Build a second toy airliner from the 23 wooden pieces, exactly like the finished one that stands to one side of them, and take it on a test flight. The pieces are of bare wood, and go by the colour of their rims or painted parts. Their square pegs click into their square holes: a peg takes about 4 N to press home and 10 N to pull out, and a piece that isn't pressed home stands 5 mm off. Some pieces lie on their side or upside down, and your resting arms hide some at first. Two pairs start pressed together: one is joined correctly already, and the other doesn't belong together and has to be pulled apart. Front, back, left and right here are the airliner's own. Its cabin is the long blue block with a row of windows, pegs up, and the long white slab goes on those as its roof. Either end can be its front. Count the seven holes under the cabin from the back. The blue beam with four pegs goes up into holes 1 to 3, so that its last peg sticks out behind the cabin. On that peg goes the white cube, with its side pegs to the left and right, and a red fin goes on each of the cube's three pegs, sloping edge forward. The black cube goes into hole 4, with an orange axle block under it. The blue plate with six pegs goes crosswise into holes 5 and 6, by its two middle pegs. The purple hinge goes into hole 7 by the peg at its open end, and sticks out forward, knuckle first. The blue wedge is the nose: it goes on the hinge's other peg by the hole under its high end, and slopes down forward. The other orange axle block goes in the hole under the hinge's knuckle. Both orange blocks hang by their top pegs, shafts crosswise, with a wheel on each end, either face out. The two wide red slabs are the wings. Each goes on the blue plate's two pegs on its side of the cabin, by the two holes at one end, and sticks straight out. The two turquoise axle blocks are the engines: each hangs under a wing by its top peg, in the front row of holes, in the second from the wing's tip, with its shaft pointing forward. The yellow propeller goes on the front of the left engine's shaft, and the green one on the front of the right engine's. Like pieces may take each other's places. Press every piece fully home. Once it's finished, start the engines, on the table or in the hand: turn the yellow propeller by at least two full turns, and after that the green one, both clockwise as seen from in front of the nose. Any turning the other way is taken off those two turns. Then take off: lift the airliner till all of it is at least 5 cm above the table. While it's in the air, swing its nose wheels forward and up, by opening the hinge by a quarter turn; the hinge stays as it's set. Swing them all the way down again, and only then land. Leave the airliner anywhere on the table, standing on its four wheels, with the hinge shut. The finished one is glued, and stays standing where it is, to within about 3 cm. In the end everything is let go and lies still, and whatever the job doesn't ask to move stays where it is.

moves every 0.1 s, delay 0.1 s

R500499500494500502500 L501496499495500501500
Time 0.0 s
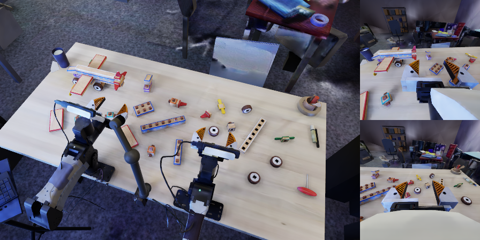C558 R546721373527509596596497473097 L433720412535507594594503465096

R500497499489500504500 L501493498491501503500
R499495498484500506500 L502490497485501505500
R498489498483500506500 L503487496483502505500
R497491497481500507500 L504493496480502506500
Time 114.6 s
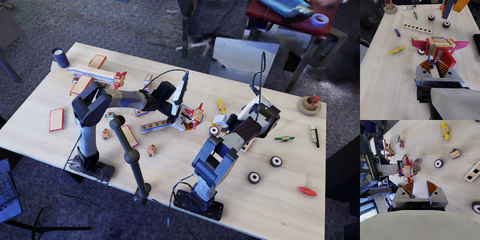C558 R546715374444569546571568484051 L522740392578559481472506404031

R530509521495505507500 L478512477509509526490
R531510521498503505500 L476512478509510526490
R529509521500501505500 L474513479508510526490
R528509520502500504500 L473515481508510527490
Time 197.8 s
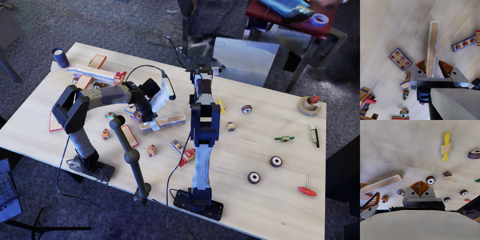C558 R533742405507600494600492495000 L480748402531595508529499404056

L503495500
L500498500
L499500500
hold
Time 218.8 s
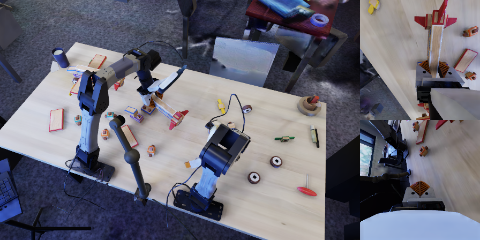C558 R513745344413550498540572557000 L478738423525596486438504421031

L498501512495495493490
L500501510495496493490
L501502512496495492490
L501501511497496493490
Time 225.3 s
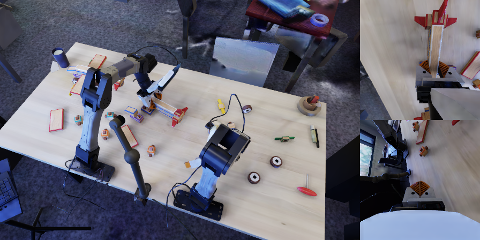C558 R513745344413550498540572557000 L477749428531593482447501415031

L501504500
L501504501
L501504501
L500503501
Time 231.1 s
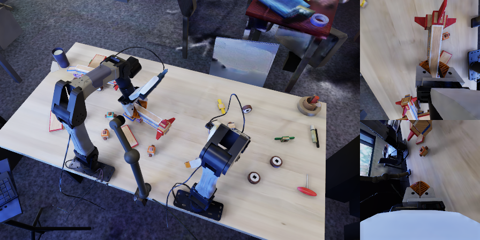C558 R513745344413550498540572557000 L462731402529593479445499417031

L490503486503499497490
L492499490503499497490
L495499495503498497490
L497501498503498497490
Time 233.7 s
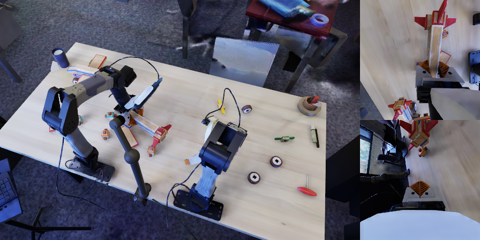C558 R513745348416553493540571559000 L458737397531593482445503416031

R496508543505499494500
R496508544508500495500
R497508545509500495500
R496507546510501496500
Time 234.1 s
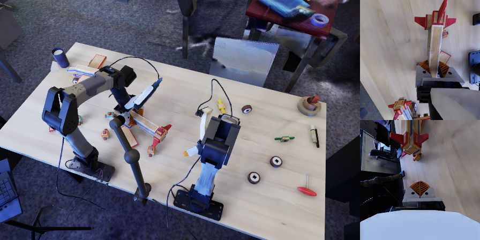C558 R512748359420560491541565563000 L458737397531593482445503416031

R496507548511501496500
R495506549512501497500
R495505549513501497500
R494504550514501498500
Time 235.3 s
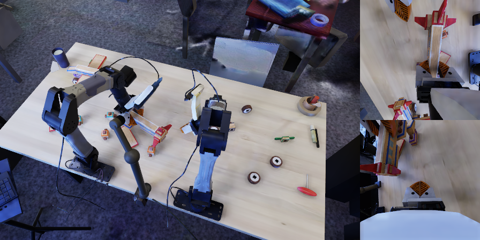C558 R509753394428569508545538581000 L458737396532593482445503416031

R489494554518500503500
R488493554519500503500
R488492554519500504500
R488491554520500505500
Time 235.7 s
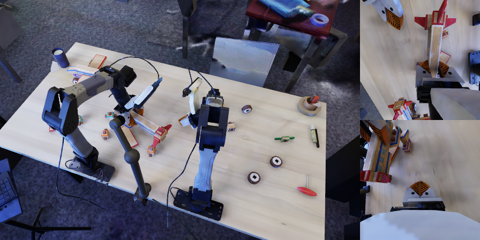C558 R507754406428568516546528584000 L458737396532593482445503416031

R488491555520499505500
R487490554521499506500
R486488555521498506500
R487488542518498506500
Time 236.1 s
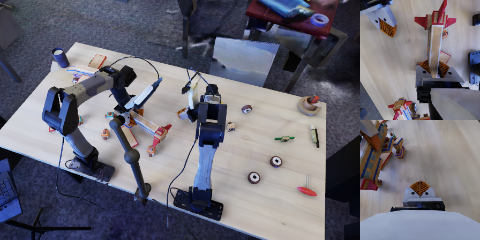C558 R505755418427564524545519587000 L458737396532593482445503416031

R487488540517498506500
R488488537517498506500
R488488538517498506500
R489488531514498506500
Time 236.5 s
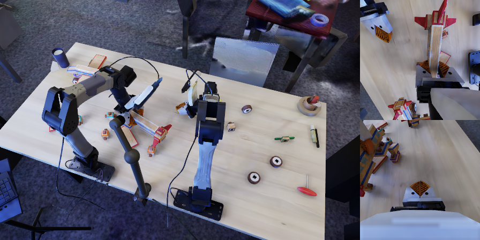C558 R504755427425559530545511589000 L458737396532593482445503416031

R489488528514497506500
R489488527514497506500
R489489526513497506500
R489490524513497505500
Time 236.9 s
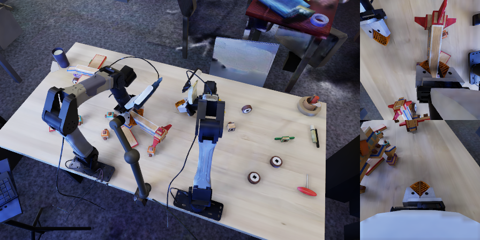C558 R503756432423555534544507589000 L458737396532593482445503416031

R489489523512497505500
R489488523513497505500
R490488523513497505500
R491488520512497505500
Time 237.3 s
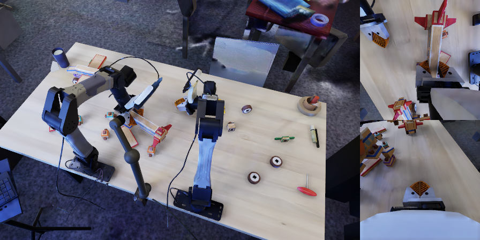C558 R502756435422552536544505590000 L458737396532593482445503416031

R491488517510497504500
R491487514509497503500
R492487513509497503500
R492487512509497503500
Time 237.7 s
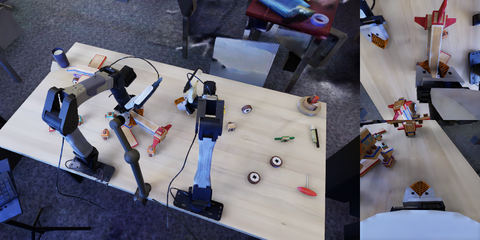C558 R502756436421550536544504590000 L458737396532593482445503416031

R492488511508497502500
R493490510507498502500
R496493508506499501500
R498496505504499501500
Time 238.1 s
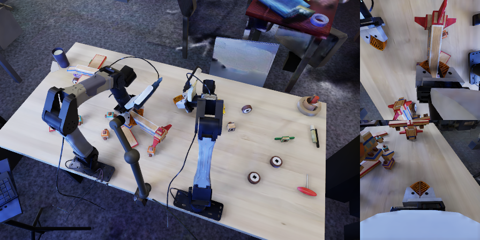C558 R500754439419546537542500591000 L458737396532593482445503416031

R501499502
hold
hold
hold
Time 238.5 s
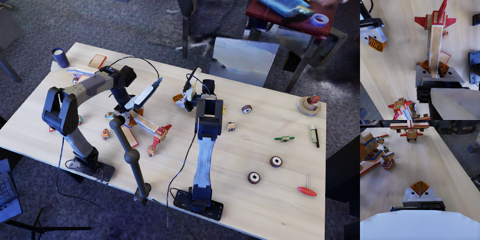C558 R499753439419544538541498591000 L458737396532593482445503416031

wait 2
L505503501
L511506503
L516508505500499500490
L520509506
L521508507
L524510508
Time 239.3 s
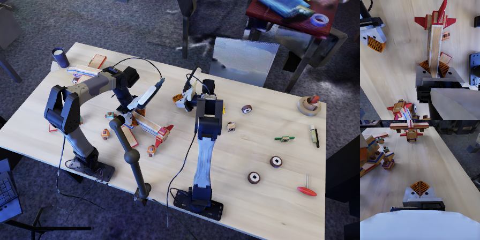C558 R499753439419544538541498591000 L460738397530594482447501415031

L527512508501500498490
L530514509501501497490
L531515510502502496490
L530516509501502495490
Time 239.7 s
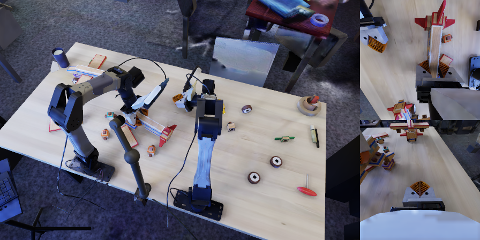C558 R499753439419544538541498591000 L464740398529594482449499414031

L525512508501501496490
L515502507502500497490
L515502506502500497490
L517503506502501497490
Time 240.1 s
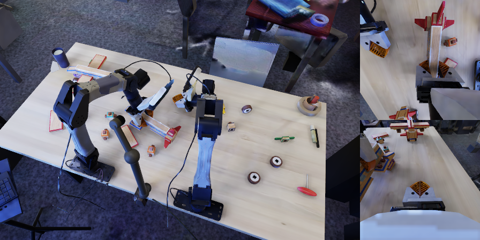C558 R499753439419545537541498591000 L469744399530594482449499414031

L519504506502501497490
L520505507502502497490
L519505507502502496490
L517504506502502496490
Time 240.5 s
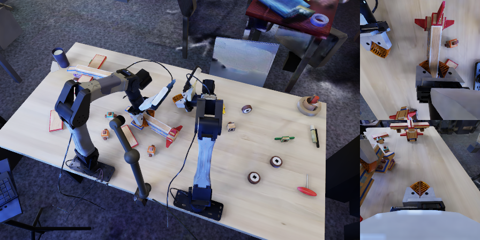C558 R499753439419545537541498591000 L470744399529594482450499413031

L516504506502503496490
L515504506502503496490
L515504506502503496490
L515504505502503496490
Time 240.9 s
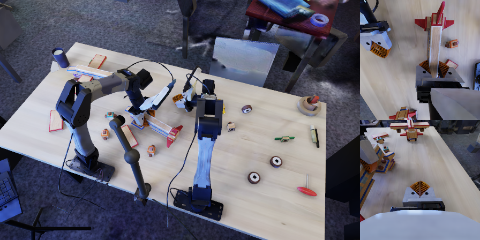C558 R499753439419545537541498591000 L471744399529594482451498413031

L515504505502503496490
L514503505502503496490
L513503505502503495490
L511502504502503495490
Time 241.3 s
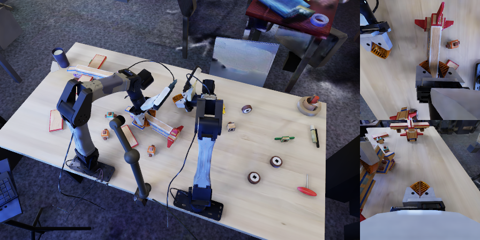C558 R499753439419545537541498591000 L472745400528594482451499413031

L510502504502503496490
L506501502501502497490
L506501502501502497490
L506501502501502497490
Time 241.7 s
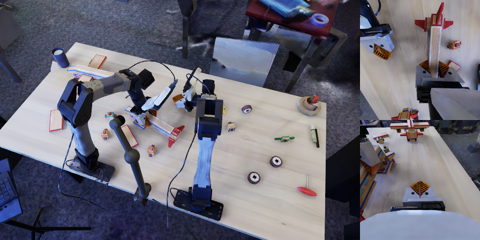C558 R499753439419545537541498591000 L473745400530594483450500413031

L508502502499503494490
L510502502498504492490
L512502503497505489490
L515502503496506486490
L515502502496506487490
L514502502498505489490
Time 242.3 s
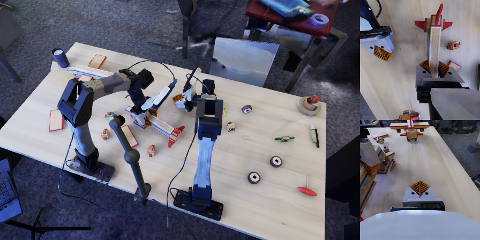C558 R499753439419545537541498591000 L473745400532593480448500414031

L513503502499504491490
L511502503500504492490
L509502504500503493490
L509502504500503493490
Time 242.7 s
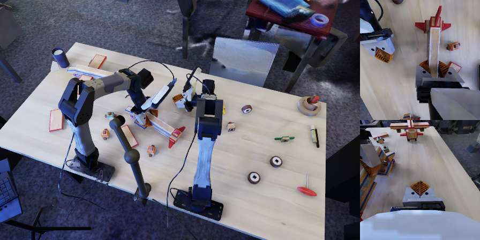C558 R499753439419545537541498591000 L474745400535591478447500415031

L509502504500503493490
L509502503500503493490
L509501503500503493490
L509501503500503493490
L507501503500502494490
L497497499
L492495497
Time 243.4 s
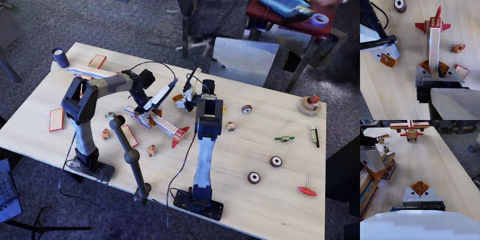C558 R499753439419545537541498591000 L479747402542588477443506418031

L491495497499498503490
L491495498499497503490
L492495499500498503490
L494495500
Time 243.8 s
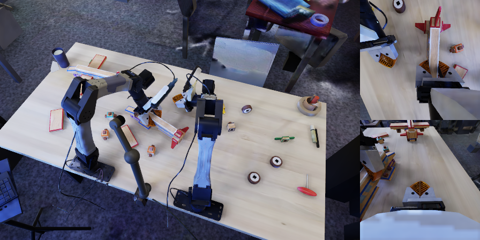C558 R499753439419545537541498591000 L478747401541588476444504418031

L497496500
L498499502
L498501503
L499501503
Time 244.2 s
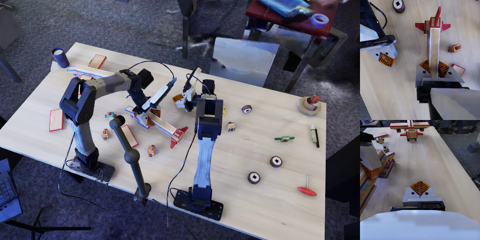C558 R499753439419545538541498591000 L477745400541588476444504417031

L500501502
hold
hold
hold
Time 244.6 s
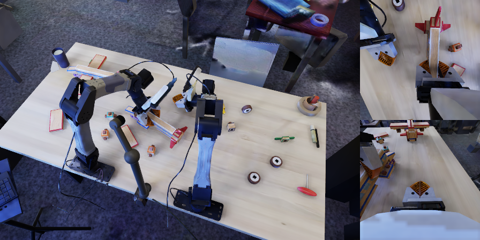C558 R499753439419545538541498591000 L477746401540589477445503417031

hold
L499499501500499500490
L496498500500498501490
L493497500499498502490
L493497500
L494498500
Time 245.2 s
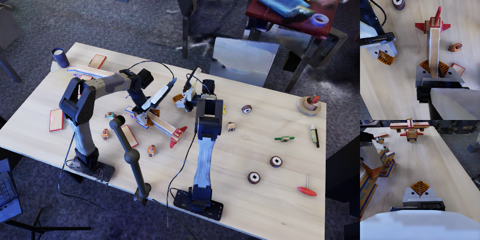C558 R499753439419545538541498591000 L476745401539589477445503416031

L497498501
L498497501
L499497501
L499497501
L499497501
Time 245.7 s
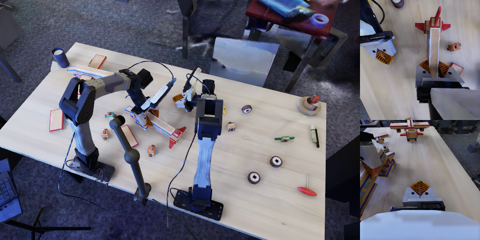C558 R499753439419545538541498591000 L475746400538590477446501416031

L500497502
L500498502
L500498501
hold
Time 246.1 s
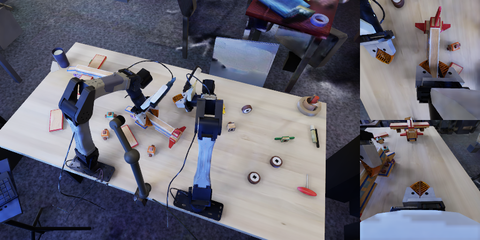C558 R499753439419545538541498591000 L475745400538590477446501416031

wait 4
L501501501499500498490
L502501502498500496490
L502501502496499494490
L504502500495500492490
L506502497495501493490
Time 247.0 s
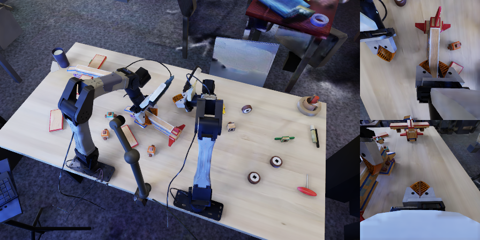C558 R499753439419545538541498591000 L474745402540589478448502415031

L507504495495502494490
L507505493496502496490
L506505494496502496490
L505506494496502497490
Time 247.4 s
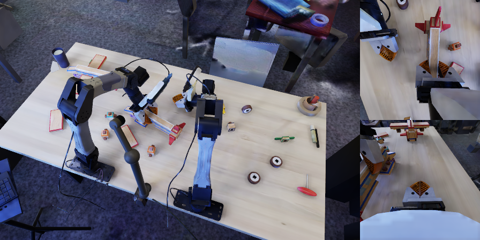C558 R499753439419545538541498591000 L474744403543587477448503414031

L505506494496502497490
L504506494496501498490
L502507495497501499490
L500507496
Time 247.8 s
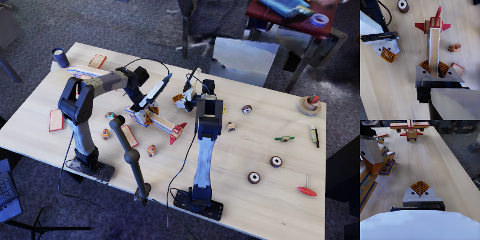C558 R499753439419545538541498591000 L476743402545586475447503415031

L499506496
L499503497
L499501498
hold
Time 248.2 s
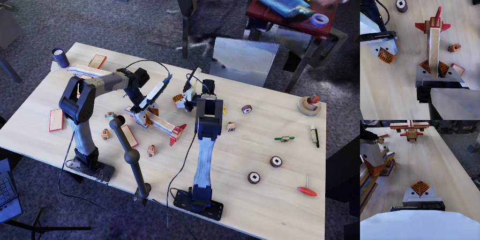C558 R499753439419545538541498591000 L476745402545585474447502415031

hold
L499503499499500501490
L499506498498500502490
L499506498
L499508498497500502490
L499508498497500502490
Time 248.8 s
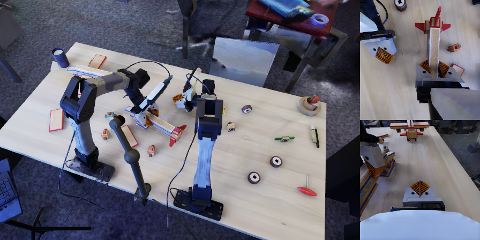C558 R499753439419545538541498591000 L475747401544585472447500415031

L499507498497500502490
L500508499499499501490
L501506500
L500507499
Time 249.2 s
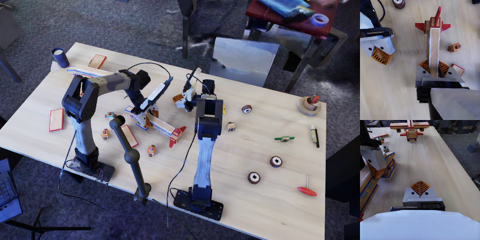C558 R499753439419545538541498591000 L475749401543585471447497415031

L498508498500499501490
L498507498
L497507497499500502490
L496510495498500503490
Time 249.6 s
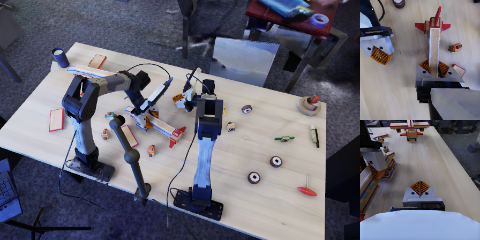C558 R499753439419545538541498591000 L475750401544585471447498415031

L496510495498500503490
L495512494497500504490
L493515493497499504490
L493515493497499504490
L500500500500500500490
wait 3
R508498497497504497540
R517495493494507494540
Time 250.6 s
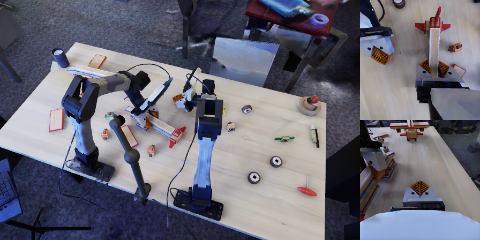C558 R499754439419545538541498591007 L475750401544585471447498415031

R526493489490512491540
R533490486488515489518
R540490485486517488511
R542495483483518488500
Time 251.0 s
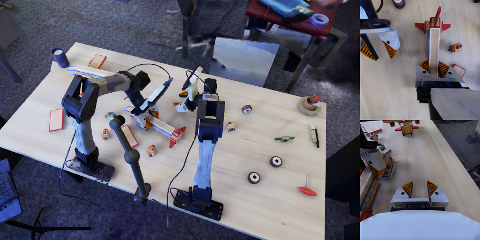C558 R505751437427554541549500587056 L475750401544585471447498415031

R542501480481518488500
R542504477480519488500
R542502477480518489500
R543498477481518489500
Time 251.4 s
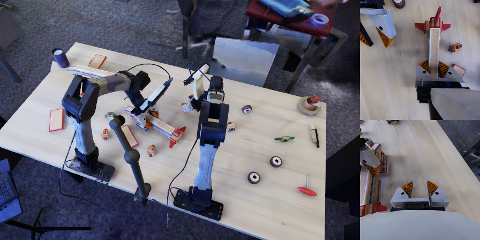C558 R517751433441568543563506577056 L475750401544585471447498415031

R543495477481518488500
R543492478482518488500
R542490478482517488500
R542490477482517488500
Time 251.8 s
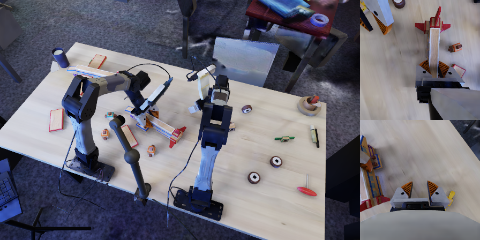C558 R529751427456581538575511565056 L475750401544585471447498415031

R542491475482517488500
R541492472481517488500
R541492470480516489500
R541492470480516489500
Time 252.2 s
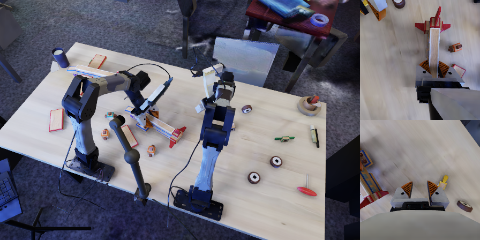C558 R540749422471591530585510551056 L475750401544585471447498415031

R541495470479516489500
R540501467477516489500
R539507464475516490500
R538510462474515490500
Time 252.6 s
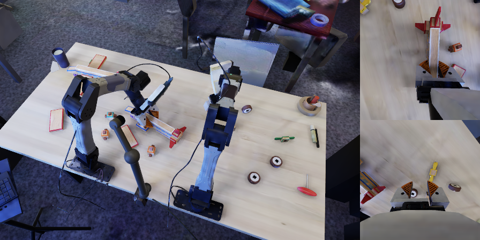C558 R552743417485597521593506537056 L475750401544585471447498415031

R528510468479512493500
R525509470480510493500
R522508472481509493500
R523507475482509493500
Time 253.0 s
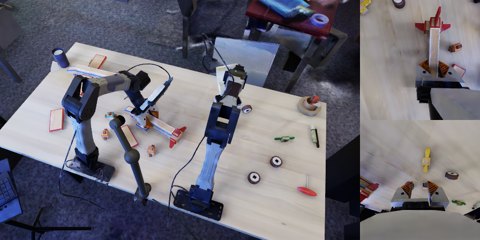C558 R561744411495600506596503526056 L475750401544585471447498415031

R519508477485508495500
R516511477486507497500
R513512479487506498500
R511513483488504498500
